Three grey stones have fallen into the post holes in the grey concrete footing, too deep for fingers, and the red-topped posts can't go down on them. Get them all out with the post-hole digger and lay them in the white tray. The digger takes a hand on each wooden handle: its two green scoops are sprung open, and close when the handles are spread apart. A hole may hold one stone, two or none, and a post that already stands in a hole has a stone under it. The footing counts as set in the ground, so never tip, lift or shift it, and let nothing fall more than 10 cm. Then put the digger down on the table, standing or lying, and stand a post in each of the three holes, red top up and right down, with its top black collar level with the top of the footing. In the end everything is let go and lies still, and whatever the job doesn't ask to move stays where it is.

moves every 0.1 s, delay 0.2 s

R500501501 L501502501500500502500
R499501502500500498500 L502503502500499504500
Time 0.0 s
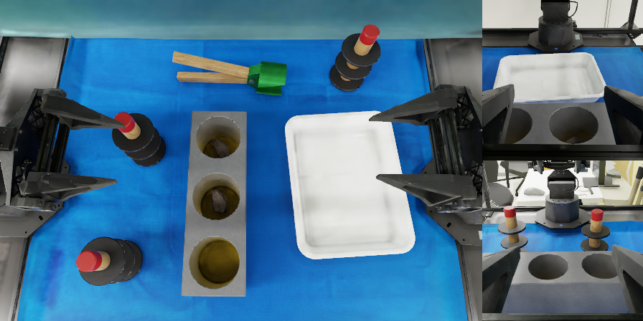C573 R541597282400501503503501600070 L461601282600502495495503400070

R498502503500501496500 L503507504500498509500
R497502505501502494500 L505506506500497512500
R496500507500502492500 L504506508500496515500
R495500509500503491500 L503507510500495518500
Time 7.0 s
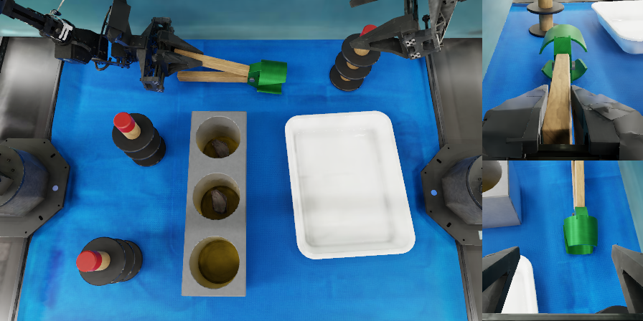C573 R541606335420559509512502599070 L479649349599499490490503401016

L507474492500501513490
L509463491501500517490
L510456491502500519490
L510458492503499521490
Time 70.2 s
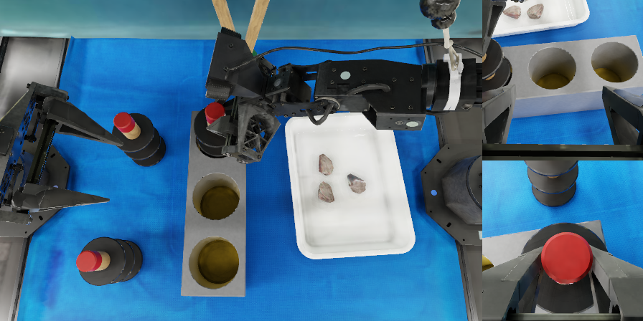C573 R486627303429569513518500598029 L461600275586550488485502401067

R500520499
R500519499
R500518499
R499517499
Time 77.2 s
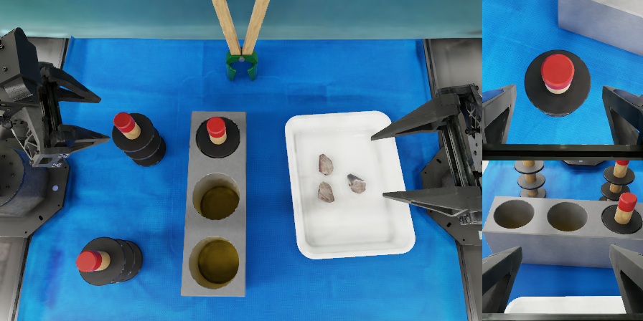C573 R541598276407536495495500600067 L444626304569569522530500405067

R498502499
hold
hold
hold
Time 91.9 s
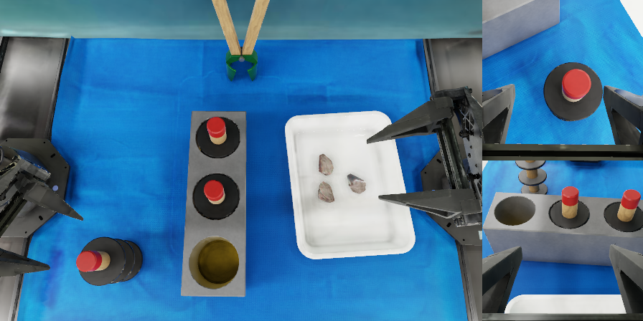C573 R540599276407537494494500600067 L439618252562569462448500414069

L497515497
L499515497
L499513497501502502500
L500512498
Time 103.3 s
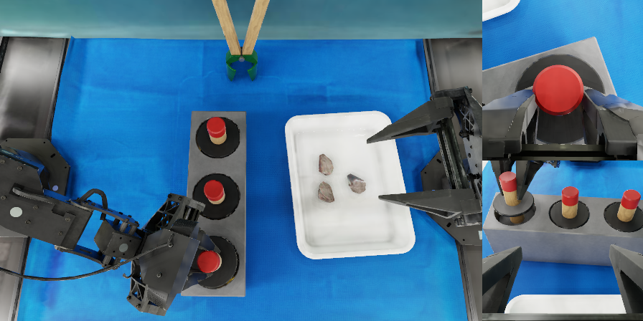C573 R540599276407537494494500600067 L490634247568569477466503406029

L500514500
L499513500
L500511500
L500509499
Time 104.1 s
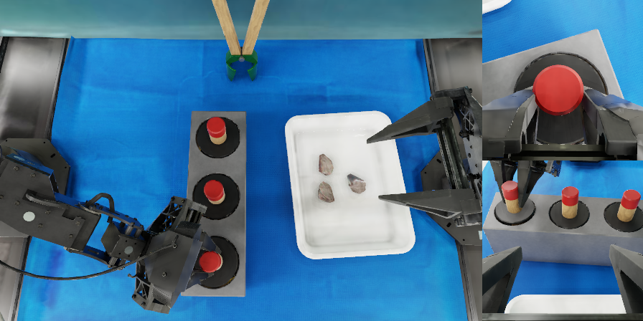C573 R540599276407537494494500600067 L490638247568569477466503406029

L499505500
L499504500
L500503500
hold
hold
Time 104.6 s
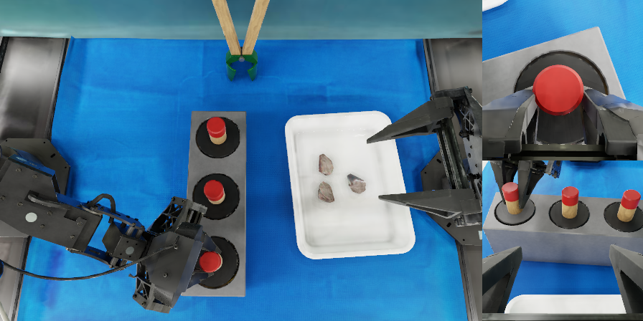C573 R540599276407537494494500600067 L490639247568570477466503406029

hold
L500501500500500500520
L500501500500500500520
L500501500500500500517
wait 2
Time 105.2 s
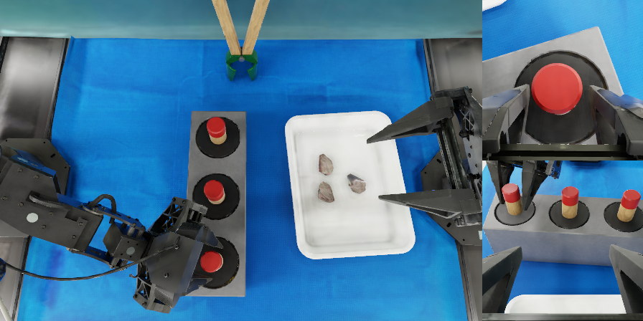C573 R540599276407537494494500600067 L490639247568570477466503406047

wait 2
L498495501
L497488501
L493474503500500500513
L490459504500500499513
L485443505499500498514
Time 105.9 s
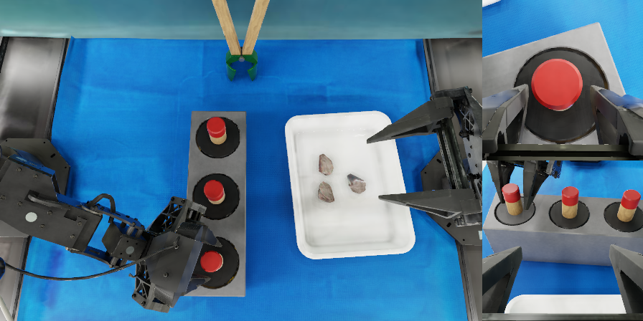C573 R540599276407537494494500600067 L489639248566572478466503406053

L481435505499500497508
L477440506499500497506
L475448506
L480461505
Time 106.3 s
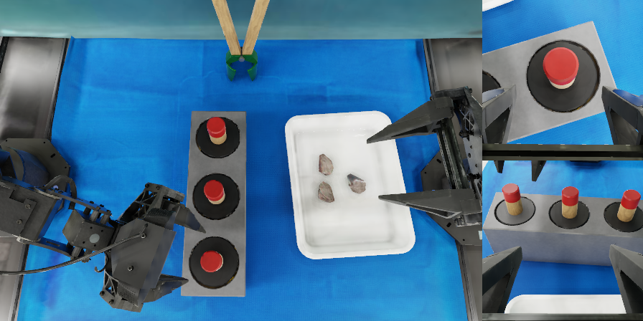C573 R540599276407537494494500600067 L482622250566572478467503406068

L486470503
L494481501
L499487499
L502489499
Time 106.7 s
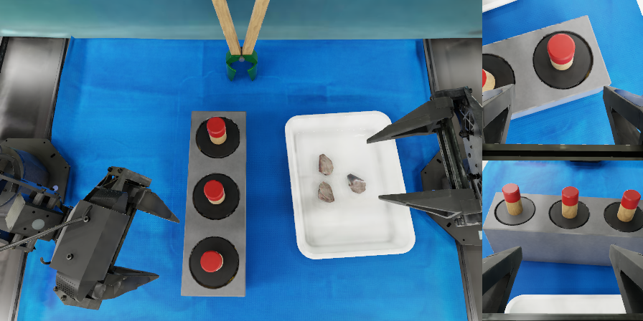C573 R540599276407537494494500600067 L476614252567571478467503406069

L502490498
L502493499
L501496499
L500497499
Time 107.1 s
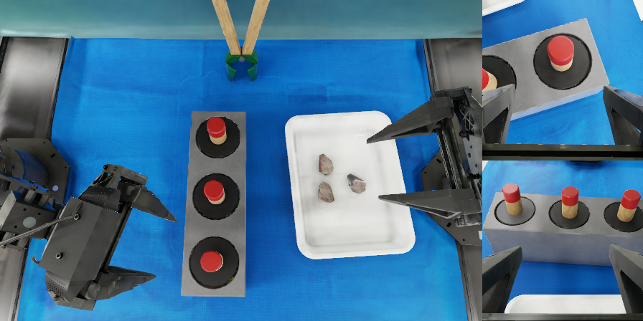C573 R540599276407537494494500600067 L476612252568570478466503406069

hold
hold
hold
hold
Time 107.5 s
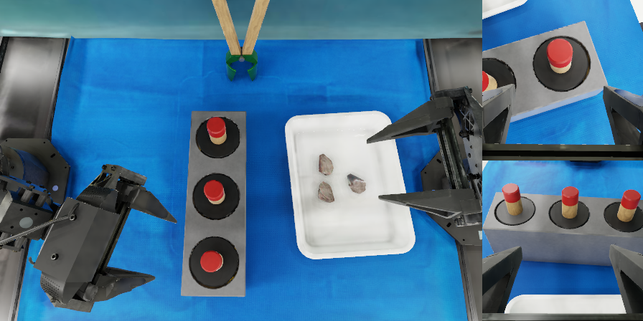C573 R540599276407537494494500600067 L476611251568570477466503406069

hold
hold
hold
hold
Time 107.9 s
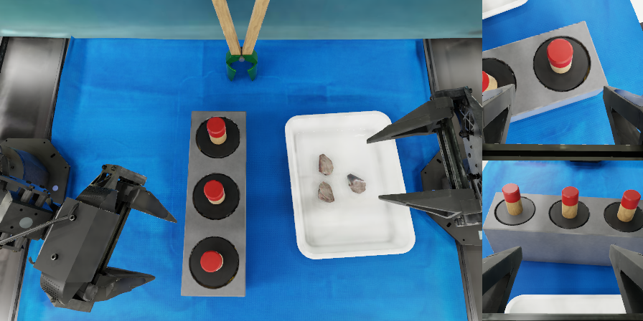C573 R540599276407537494494500600067 L476611251568570478466503406069

hold
hold
hold
hold
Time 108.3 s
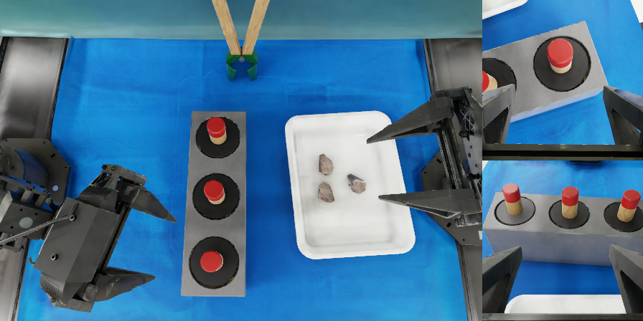C573 R540599276407537494494500600067 L476611251568570478466503406069

hold
hold
hold
hold
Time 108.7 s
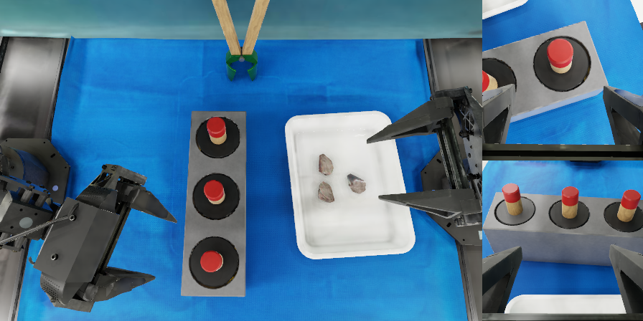C573 R540599276407537494494500600067 L476611251568570478466503406069

done
